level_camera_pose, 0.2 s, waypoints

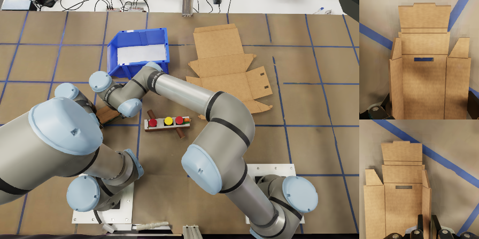R -268 932 342, 1 100 -1, 53 -1 -85, 14. L -397 957 311, 0 100 0, -52 0 85, 87. Camera 959, 1 95 31, 100 -1 0
R433733335501600499553499415014 L401739328500600500448500585087

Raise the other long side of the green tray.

R434722337500600500553500415028
